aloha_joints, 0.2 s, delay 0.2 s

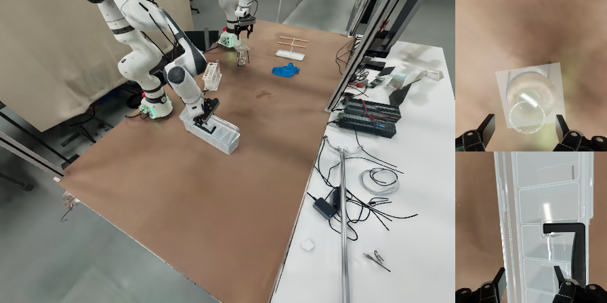R joints 0 -9 -15 -152 30 138 -28, 405 -546 149, 5 36 -93, -13 -92 -36, 61. L joints -29 -33 -22 -164 -15 127 9, 204 288 196, -5 5 -100, -73 -69 0, 75. Camera 859 -1113 845, -30 49 -82, 88 48 -3
[-0.514, -0.580, -0.383, -2.864, -0.257, 2.216, 0.161, 0.86, 0.009, -0.154, -0.261, -2.654, 0.520, 2.413, -0.494, 0.70]

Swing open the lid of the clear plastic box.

[-0.515, -0.523, -0.400, -2.897, -0.266, 2.306, 0.158, 0.85, -0.036, -0.078, -0.392, -2.562, 0.722, 2.169, -0.782, 0.45]
